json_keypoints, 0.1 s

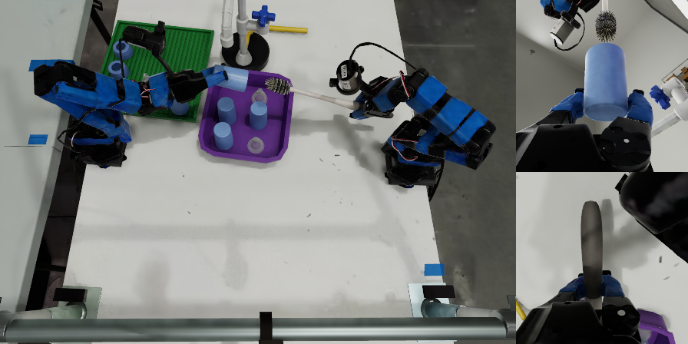R 80 -211 81, 24 29 -93, -97 9 -22, 13. L 91 74 169, 31 -93 17, 78 15 -61, 39. Camera -276 -11 672, 33 0 -94, 6 -100 2
{"right": {"points": [51.0, -245.1, 192.4, 95.9, -212.2, 84.8, 64.3, -209.2, 77.5]}, "left": {"points": [53.8, 185.7, 148.2, 113.9, 77.8, 151.0, 68.4, 69.3, 186.8]}}

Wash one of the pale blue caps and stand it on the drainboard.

{"right": {"points": [50.8, -237.7, 195.8, 89.4, -204.4, 86.7, 70.0, -202.3, 82.3]}, "left": {"points": [53.6, 185.9, 150.2, 98.7, 75.3, 164.9, 83.2, 72.4, 177.2]}}
